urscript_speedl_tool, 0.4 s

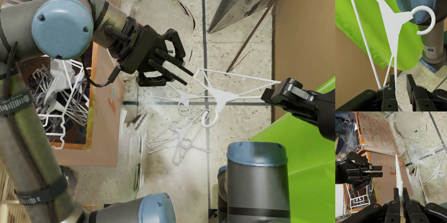R 164 470 174, -46 75 48, 74 62 -25, 5. L 24 588 266, 75 62 -25, -57 41 -71, 18. Camera 1211, -2 95 30, 100 2 0

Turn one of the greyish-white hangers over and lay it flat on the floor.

speedl(in_tool([0.000, 0.000, 0.000, 0.00, 0.00, 0.00]), a=5) # right
rq_move(254) # right
speedl(in_tool([0.000, -0.013, 0.091, 0.00, 0.03, -0.02]), a=5) # left
rq_move(203) # left
